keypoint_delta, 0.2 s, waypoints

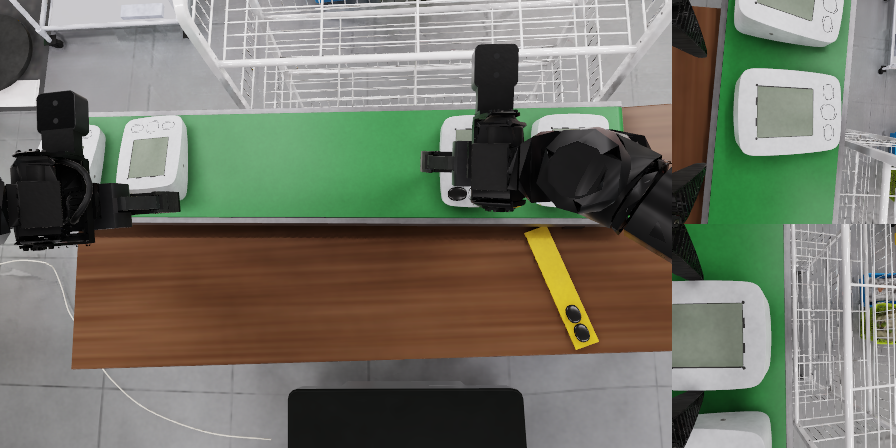R 103 812 246, 1 95 31, 100 0 -4, 97. L -374 775 181, -1 98 21, 100 -1 6, 98. Camera 905, -12 98 19, 99 12 0

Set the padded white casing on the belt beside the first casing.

R500500500495500500504500500 L500501500503501500495501499
